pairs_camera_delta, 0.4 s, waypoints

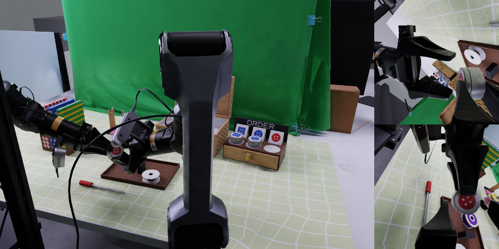R -169 66 773, -76 19 62, 27 -78 56, 58. L -210 66 797, 90 41 16, -35 45 82, 24. Camera 490, 0 -92 -39

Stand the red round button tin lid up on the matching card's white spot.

R: position x=-13 y=+2 z=+15 rotation rx=+0.6 ry=+0.3 rz=-0.6 grip=+1 | L: grip=-24
